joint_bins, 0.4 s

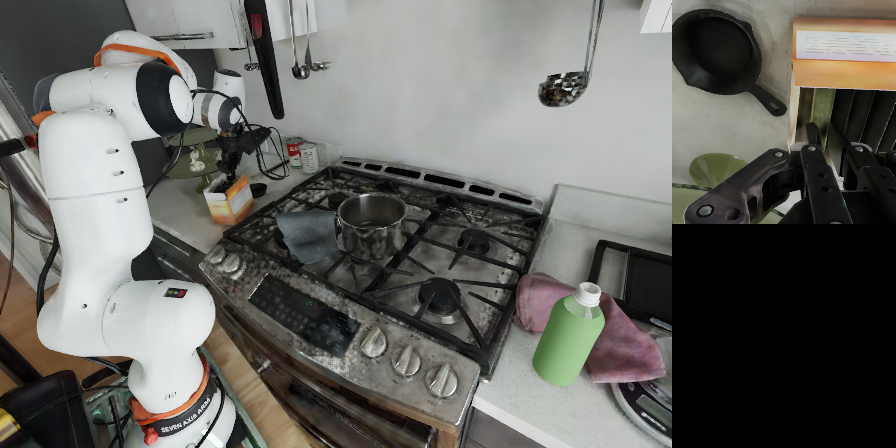R joints 47 19 3 -98 20 125 -86, 401 558 126, -15 30 -94, -83 -55 -5, 12. Camera 53 -485 583, 49 67 -56, 76 -64 -10

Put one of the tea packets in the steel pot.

127 130 129 126 128 132 126 76
